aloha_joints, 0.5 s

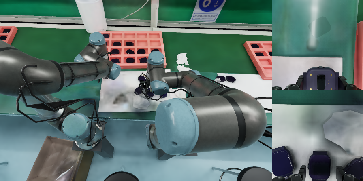R joints 98 -99 144 -135 -90 5, 291 -87 44, 0 0 -100, -5 100 0, 56. L joints 62 -89 135 -136 -90 59, 397 203 46, 0 0 -100, 100 6 0, 61. Camera -185 -14 930, 47 2 -88, 4 -100 0
[1.087, -1.558, 2.356, -2.367, -1.571, 1.034, 0.70, 1.707, -1.721, 2.510, -2.358, -1.571, 0.090, 0.64]

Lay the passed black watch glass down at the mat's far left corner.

[1.090, -1.535, 2.366, -2.399, -1.568, 1.037, 0.24, 1.704, -1.698, 2.525, -2.392, -1.572, 0.089, 0.64]
